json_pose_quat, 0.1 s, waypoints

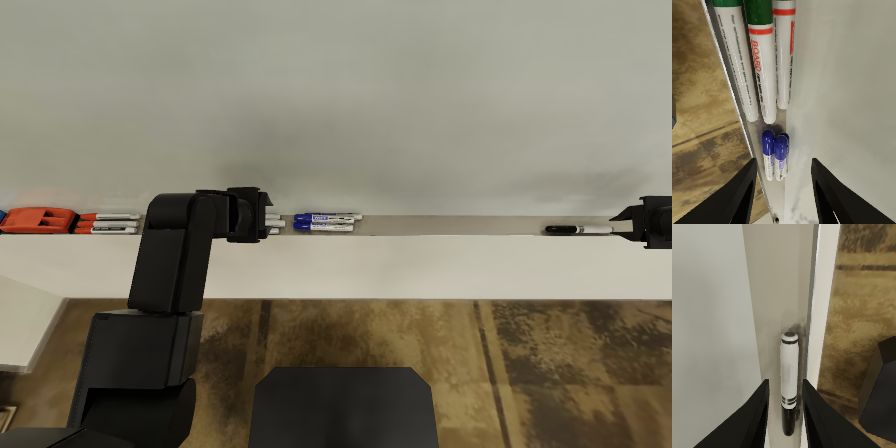R 541 -593 49, 41 6 -91, -91 1 -41, 25. L 545 170 83, 48 -32 -82, 86 0 51, 42. Base. Camera 218 26 622, 50 0 -87, 0 -100 0
{"right": {"position": [0.541, -0.593, 0.049], "rotation": [0.171, -0.693, 0.689, -0.125], "gripper": 0.025}, "left": {"position": [0.545, 0.170, 0.083], "rotation": [0.295, 0.705, 0.641, 0.072], "gripper": 0.042}, "base": [0.000, 0.000, 0.000]}

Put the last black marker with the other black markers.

{"right": {"rotation": [0.169, -0.697, 0.685, -0.129], "gripper": 0.024}, "left": {"position": [0.545, 0.164, 0.084], "rotation": [0.298, 0.703, 0.642, 0.068], "gripper": 0.043}}
